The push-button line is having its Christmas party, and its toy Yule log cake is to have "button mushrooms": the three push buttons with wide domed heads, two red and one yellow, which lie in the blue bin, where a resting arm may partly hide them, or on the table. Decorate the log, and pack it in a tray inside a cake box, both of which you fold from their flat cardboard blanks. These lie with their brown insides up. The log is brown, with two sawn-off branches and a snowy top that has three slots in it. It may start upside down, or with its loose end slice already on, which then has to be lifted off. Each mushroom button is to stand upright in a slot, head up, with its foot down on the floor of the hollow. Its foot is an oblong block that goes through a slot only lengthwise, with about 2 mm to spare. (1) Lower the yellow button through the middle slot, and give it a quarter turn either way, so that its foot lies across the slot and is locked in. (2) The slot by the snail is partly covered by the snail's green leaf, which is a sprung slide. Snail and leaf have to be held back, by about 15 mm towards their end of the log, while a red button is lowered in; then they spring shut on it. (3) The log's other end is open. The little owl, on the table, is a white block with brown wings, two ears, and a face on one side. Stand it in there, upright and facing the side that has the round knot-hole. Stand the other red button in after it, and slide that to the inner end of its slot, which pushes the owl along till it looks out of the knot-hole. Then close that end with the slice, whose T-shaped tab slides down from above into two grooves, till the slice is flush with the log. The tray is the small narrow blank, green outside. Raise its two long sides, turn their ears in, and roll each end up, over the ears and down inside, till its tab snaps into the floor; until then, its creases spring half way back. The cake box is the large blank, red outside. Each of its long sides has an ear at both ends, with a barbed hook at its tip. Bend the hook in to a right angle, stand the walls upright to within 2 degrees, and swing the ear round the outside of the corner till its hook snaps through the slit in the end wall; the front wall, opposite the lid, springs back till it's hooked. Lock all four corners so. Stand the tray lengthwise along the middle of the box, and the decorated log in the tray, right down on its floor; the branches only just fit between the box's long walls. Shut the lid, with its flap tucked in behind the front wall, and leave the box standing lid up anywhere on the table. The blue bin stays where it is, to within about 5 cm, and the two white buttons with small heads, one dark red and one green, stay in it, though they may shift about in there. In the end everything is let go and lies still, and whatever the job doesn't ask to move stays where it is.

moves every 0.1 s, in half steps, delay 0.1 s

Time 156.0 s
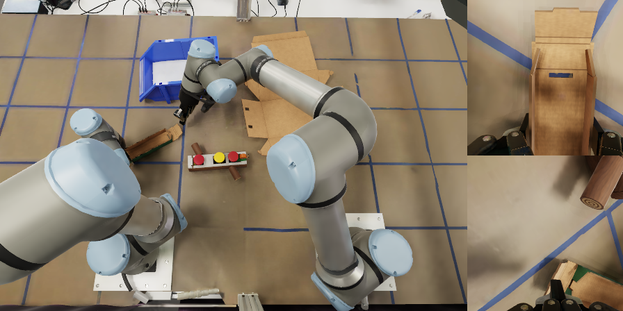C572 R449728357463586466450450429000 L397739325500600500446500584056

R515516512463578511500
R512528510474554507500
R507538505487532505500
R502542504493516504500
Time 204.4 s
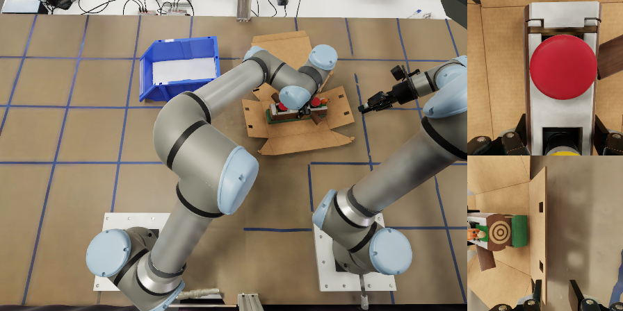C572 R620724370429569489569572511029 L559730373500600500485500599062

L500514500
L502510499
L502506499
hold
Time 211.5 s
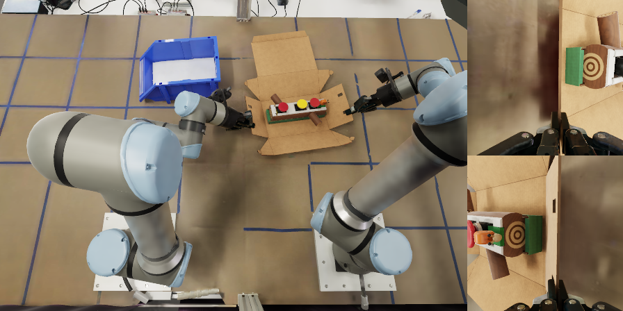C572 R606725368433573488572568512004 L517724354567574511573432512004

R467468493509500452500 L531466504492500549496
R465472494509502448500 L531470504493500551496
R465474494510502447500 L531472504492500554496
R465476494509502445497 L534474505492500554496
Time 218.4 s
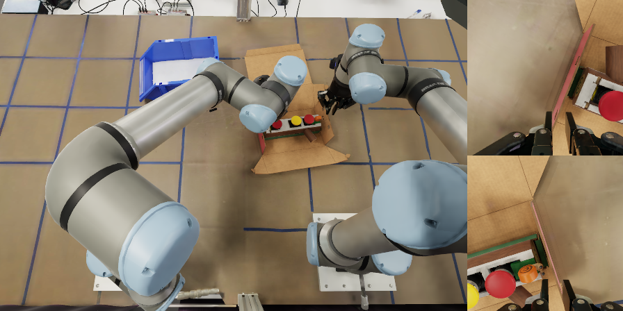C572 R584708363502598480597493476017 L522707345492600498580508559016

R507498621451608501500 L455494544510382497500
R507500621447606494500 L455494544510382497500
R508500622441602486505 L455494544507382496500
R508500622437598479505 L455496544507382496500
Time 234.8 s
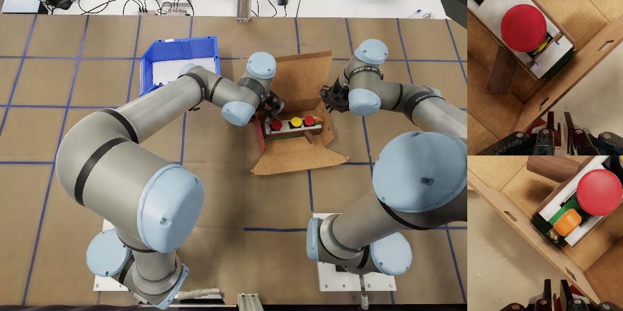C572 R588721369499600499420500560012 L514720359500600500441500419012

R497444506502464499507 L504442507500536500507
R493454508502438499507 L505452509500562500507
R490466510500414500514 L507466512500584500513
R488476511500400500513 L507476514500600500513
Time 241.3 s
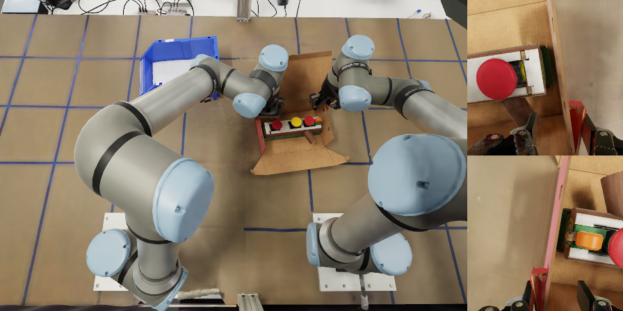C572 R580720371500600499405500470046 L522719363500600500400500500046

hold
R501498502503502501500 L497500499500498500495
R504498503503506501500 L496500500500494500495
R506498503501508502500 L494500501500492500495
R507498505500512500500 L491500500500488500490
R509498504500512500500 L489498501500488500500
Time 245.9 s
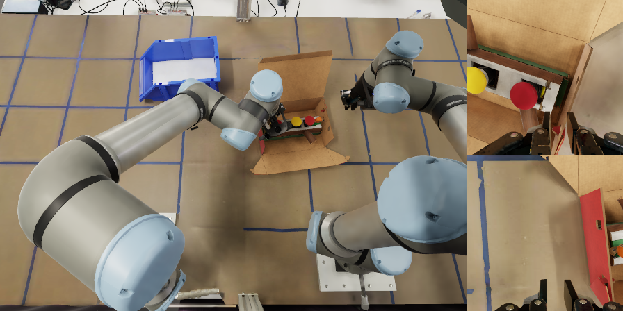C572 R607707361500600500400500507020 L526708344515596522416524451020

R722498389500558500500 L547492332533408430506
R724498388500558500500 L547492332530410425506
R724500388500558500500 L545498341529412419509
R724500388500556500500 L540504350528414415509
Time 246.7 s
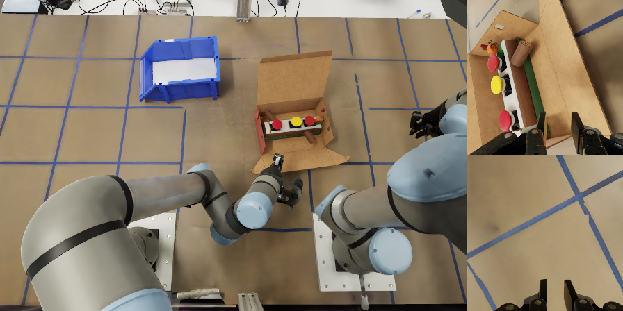C572 R661707335500600500414500552020 L537712309536570562492569428029

R725498387500558500500 L505590459506476465500
R725498387500558500500 L502576474505484475500
R710500396500554500500 L500552487503490485500
R693500402500550500500 L501532493502494492500
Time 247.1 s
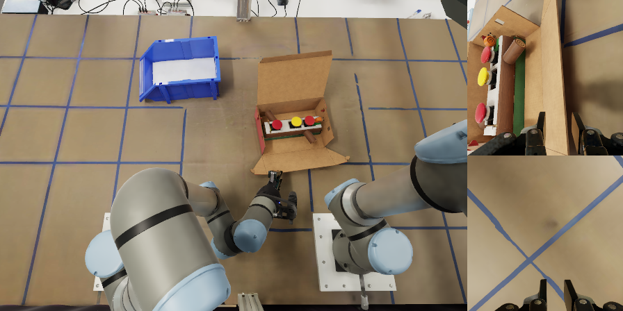C572 R687707322500600500429500571020 L538722304540562568509571430029

R666504416500544500500 L500518496
R645504428500538500500 L499510498
R611510444500530500500 L500504500
R586516457500524500500
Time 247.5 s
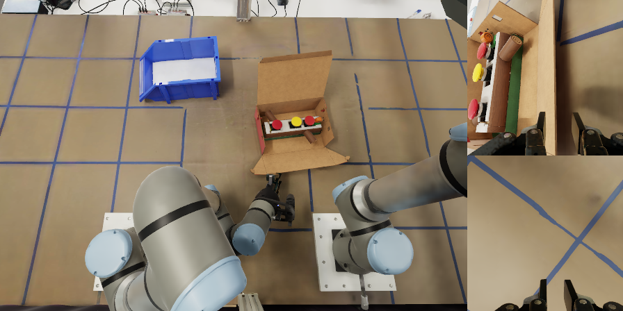C572 R707707313500600500443500582020 L538724304540561568511571430029

R557514470500516500500
R536510483500510500500
R520506491
R512502496
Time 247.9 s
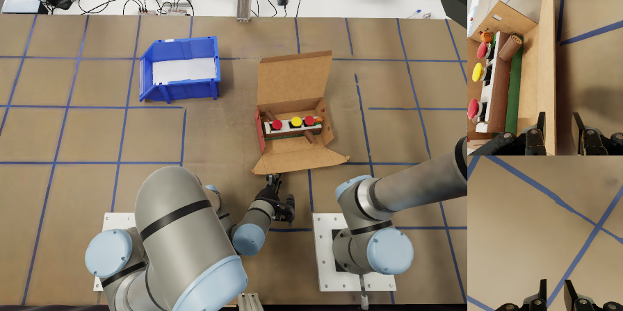C572 R713709309499600500448499585020 L538724304540561569511571431029

R507502496
R505500497
R504500498
hold
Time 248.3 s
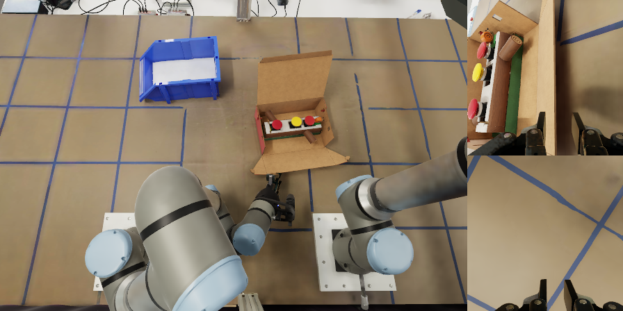C572 R713709309499600500448499586020 L538724304540561569511571431029

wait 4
L504504507
L506510515
L512520532
L517530545
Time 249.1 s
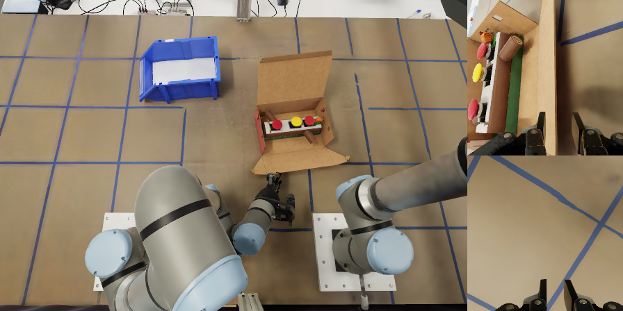C572 R714709309500600500449500586020 L538725305540561569511571430029

L517532550
L520530551
L515524542
L512518532
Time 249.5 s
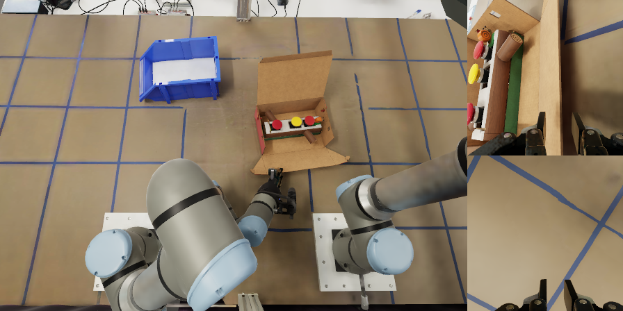C572 R714709309500600500449500586020 L541728311540561569511571430029

L509512520
L504508512
L503504505498500501470
L502504504498500501470
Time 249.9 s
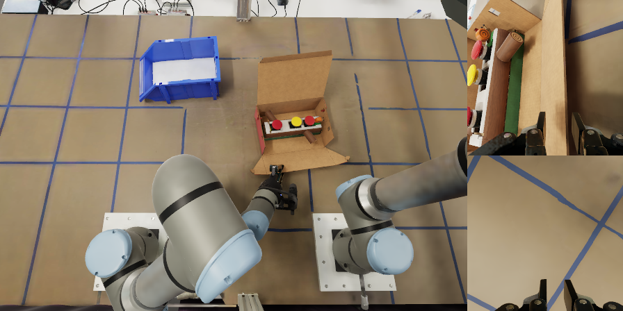C572 R714709309499600500449499586020 L541729313540561569511571430029

L501502502498500501470
hold
L500500500500500500480
L500500500500500500491
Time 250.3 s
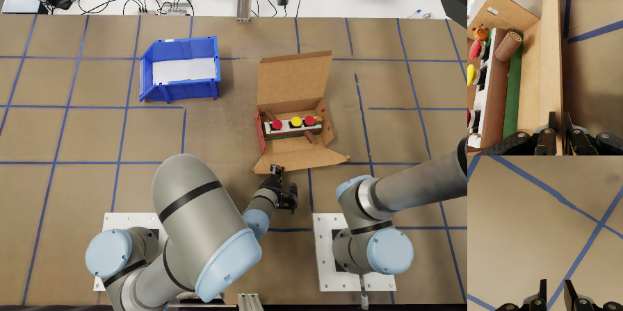C572 R714709309500600500449500586020 L542729313539562568510571430009

L500500500500500500491
L500500500500500500491
L499492503
L498486508
L495470521495500498491
L494456532489500497491
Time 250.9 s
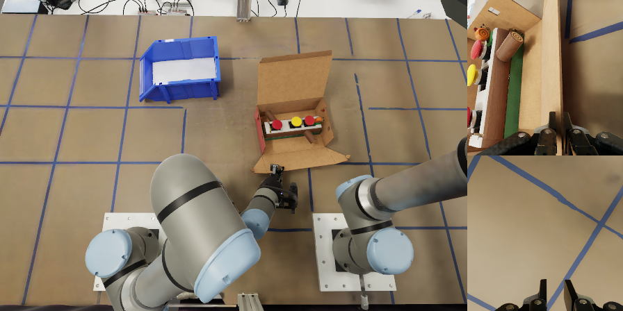C572 R714709309500600500449500586020 L542728314540562568511570430008

L494456535475500495492
L492460536465500494493
L493468533455500492495
L492472532451500492500
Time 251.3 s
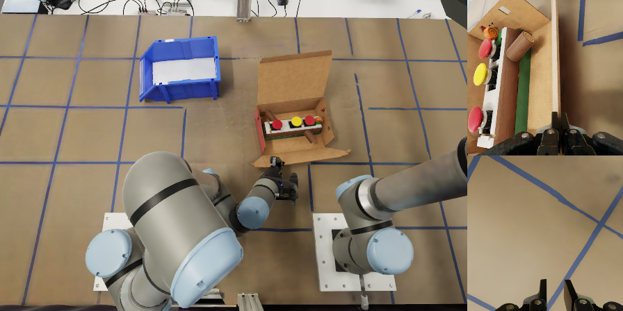C572 R714709309500600500449500586020 L541723318541568561512562423004

L494476531448500491500
L494476532445500491496
L494478532445500491496
L494480532445500491496
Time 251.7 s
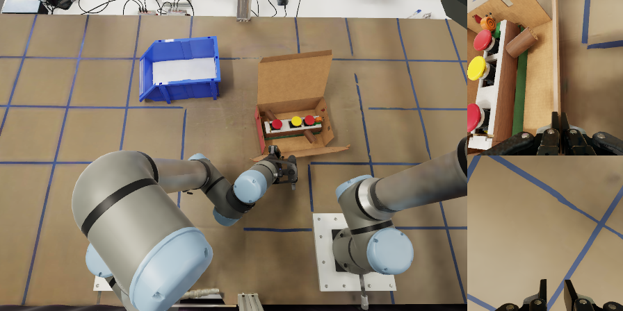C572 R714709309500600500449500586020 L540721322543578545513543411004

L494484531451500492496
L494486528455500492496
L495490525460500494496
L496490522465500494496
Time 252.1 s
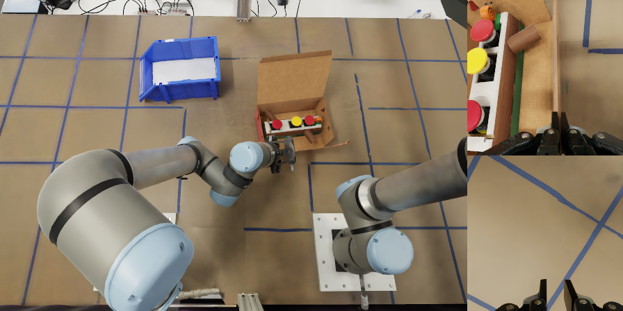C572 R714709309500600500449500586020 L540719326546584528515524404004

L497492520469500494496
L497494520472500494496
L499494519472500494496
L499496519473500496496
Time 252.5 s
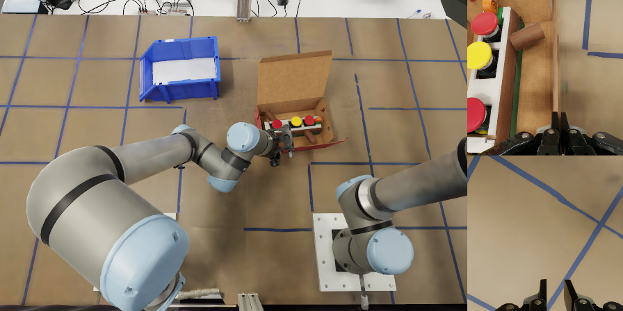C572 R714709309500600500449500586020 L539719328548586517515510402004

L499496519475500495496
L498496517476500497496
L499498514480500497496
L499500512485500497496
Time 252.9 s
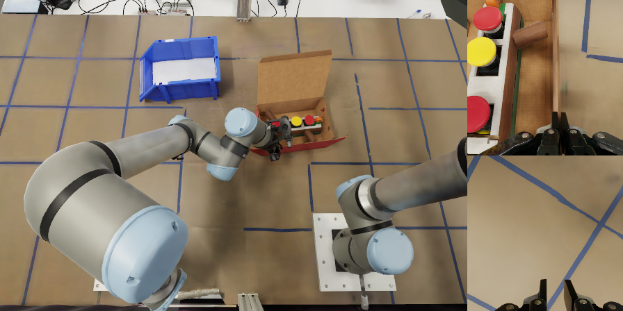C572 R714709309500600500449500586020 L539718330549587507515500401004

L499500507490500498496
L500502504
hold
hold
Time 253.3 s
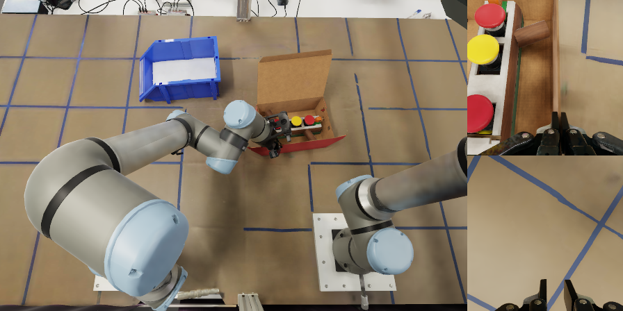C572 R714709309500600500449500586020 L539718331550587504515495401004

hold
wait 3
R477496508500494500500
R454490515500486500500
R434490521500464500500
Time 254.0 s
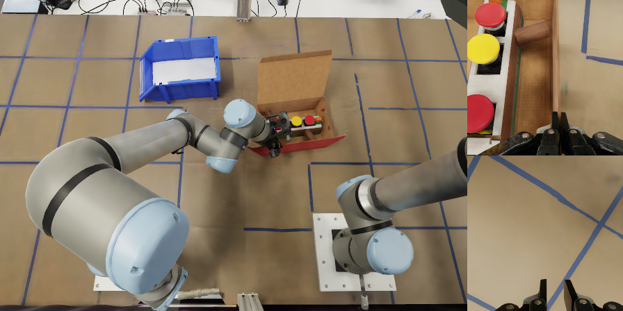C572 R713709309500600500448500585020 L539718331550587503515495401004

R425492524500442500500
R409494528500418500500
R397498532500402500500
R383500535500390500500
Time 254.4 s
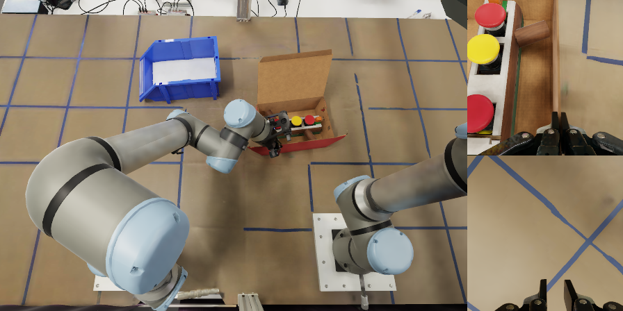C572 R703708313499600500428499569020 L539718331550587504515495401004

R374500540500384500500
R368500541499382498500
R364500543499382498500
R363500541500380500500
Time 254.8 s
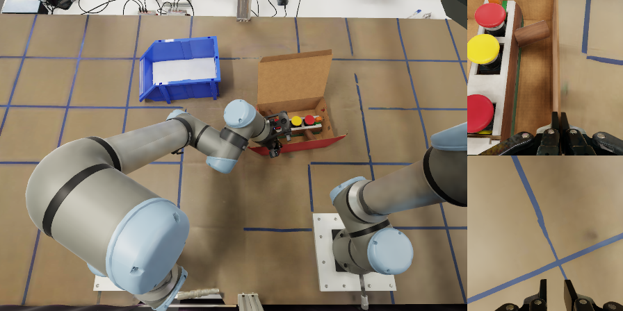C572 R688708317500600500404500528020 L539718331550587504515495401004

R363502541500380500500
R361502542500380500500
R361502542500380500500
R361502542500380500500
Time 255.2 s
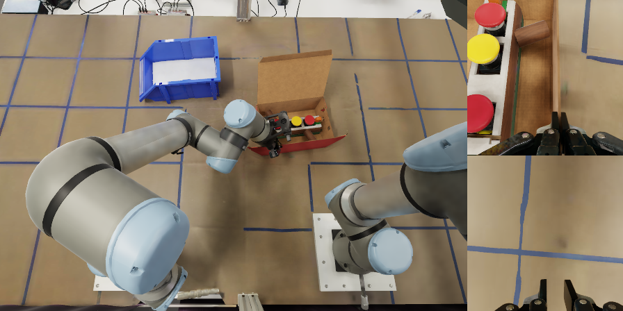C572 R672708323500600500402500478020 L539719331550587504515495401004

R361502542500380500500
R360502540500380500500
R360502540500380500500
R360502540500380500500
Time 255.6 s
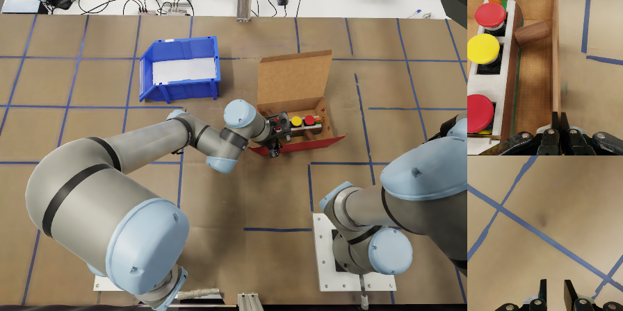C572 R655708328500600500425500434020 L539719331550587504515495401004

R360502540500380500500
R360502540500380500500
R360502540500380500500
R361502542500380500500
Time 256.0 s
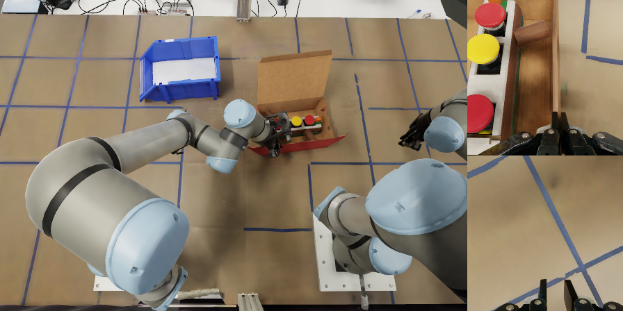C572 R639708333500600500466500406020 L539718331550587504515495401004

R361502542500380500500
R361500542500382500500
R361500542500382500500
R369500540500388500500
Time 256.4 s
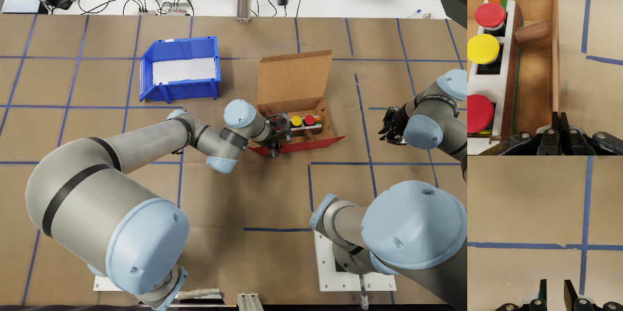C572 R622708338500600500515500401020 L539718331550587504515495401004

R377500538500394500500
R394502531500408500500
R410502527500422500500
R432502520500440500500
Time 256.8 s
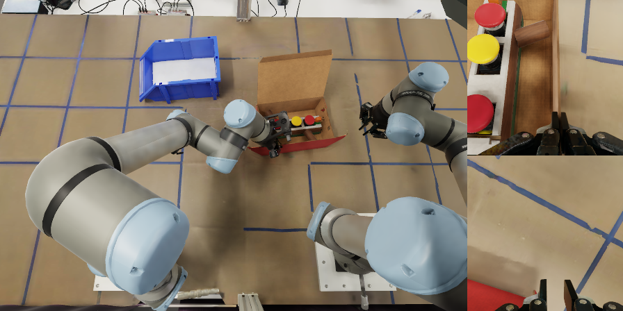C572 R608708342500600500554500416020 L539718331550587504515495401004

R449500516500456500500
R467500511500472500500
R481500508500484500500
R491500505500492500500
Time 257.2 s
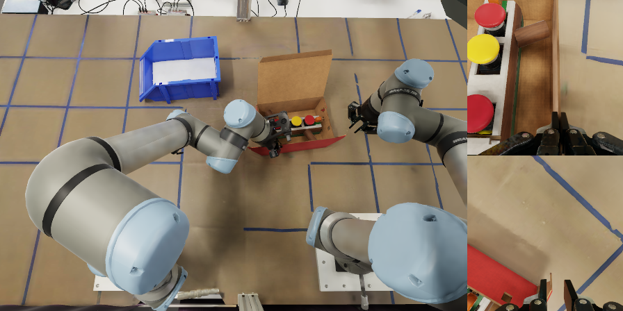C572 R602708344500600500568500427020 L539718331550587504515495401004

R496500502
hold
hold
hold
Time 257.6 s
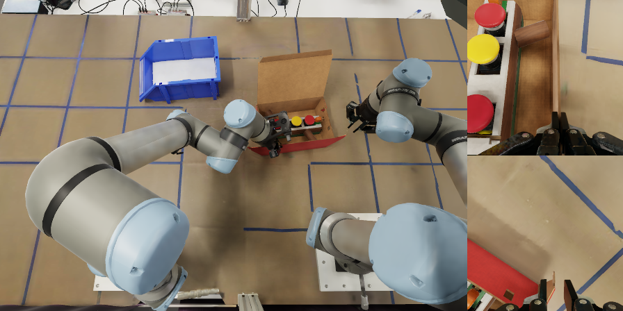C572 R602708344500600500569500428020 L539718331550587504515495401004

R500506500
R500512500
R500530500
R499548498497498499500
R499558498
R499562498
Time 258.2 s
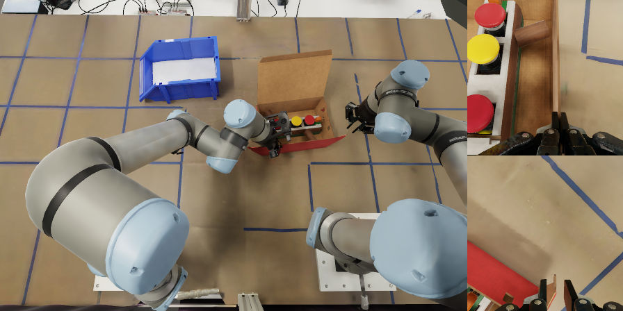C572 R602712345500600500569500428020 L539718331550587504515495401004

R499558498
R501552497
R501540497
R501530497
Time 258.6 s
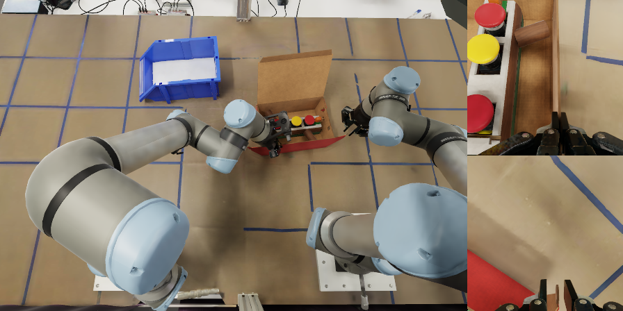C572 R602719345500600499570499428020 L539718331550587504515495401004

R501520497
R501512497
R501508497500502500480
R499504498500502500480
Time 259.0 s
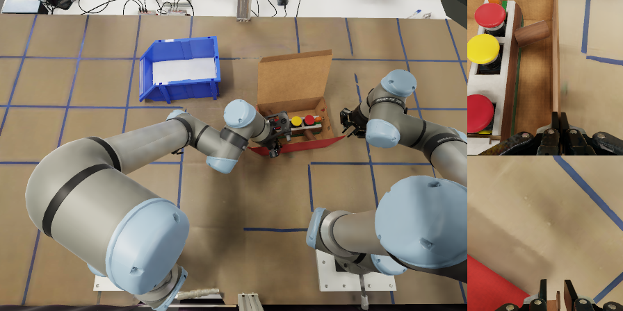C572 R602721345500600499570499429020 L539718331550587504515495401004

R499502498500502500480
hold
hold
hold
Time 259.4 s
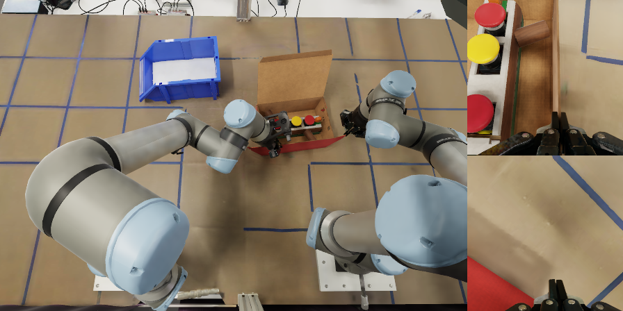C572 R602721344500600499569499428003 L539719331550587504515495401004

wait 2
R498500501500492500497
R496500502500484500497
R494500506500464500497
R490500512500446500497
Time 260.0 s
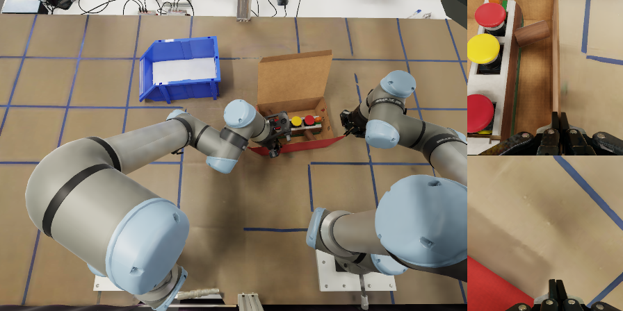C572 R602721344500600499572499430003 L539719331550587504515495401004

R488500515500430500497
R484500517500418500497
R483500518500410500497
R482500517501406502497
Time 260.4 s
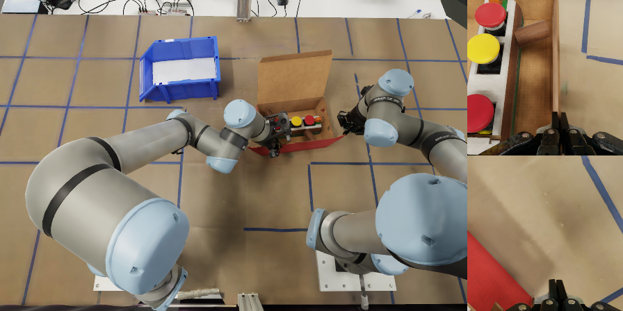C572 R600721346500600499589499454003 L539719331550587504515495401004

R480500517501404502497
R479500516501404502497
R478500514500402500497
R478500514500402500497
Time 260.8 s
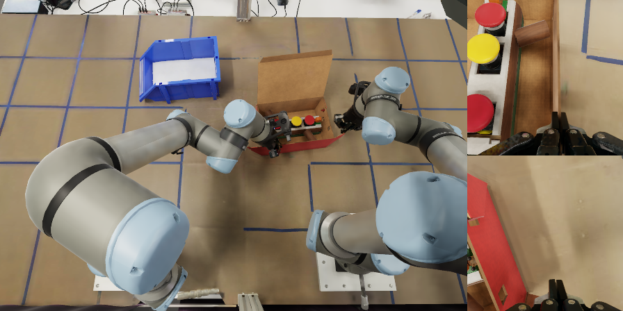C572 R598721348500600499600500492003 L539719331550587504515495401004

R477500512500402500497
R478500509500402500497
R479500507500404500497
R480500506500404500497
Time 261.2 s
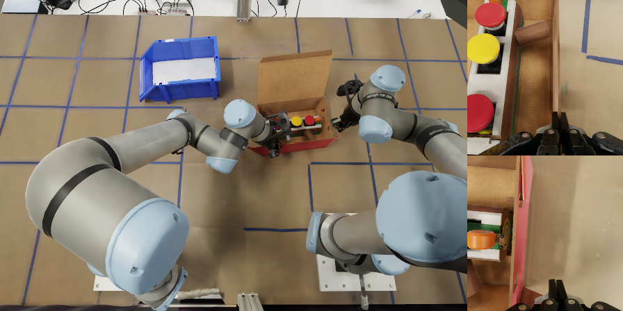C572 R595721349500600499595500532003 L539719331550587504515495401004

R480500504500406500497
R481500503500410500497
R483500502500422500497
R488498502500432500497
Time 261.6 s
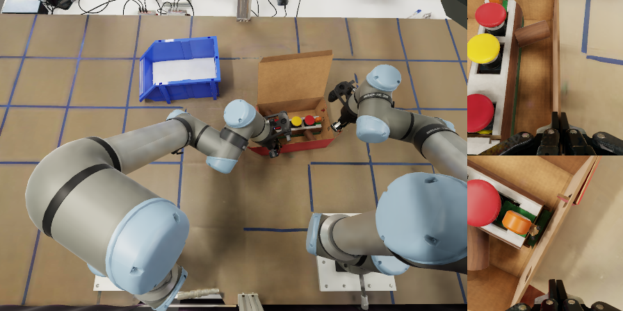C572 R593721349500600499576500565003 L539719331550587504515495401004

R489498501500448500497
R494498501500460500497
R496500502500474500497
R498500501500484500497
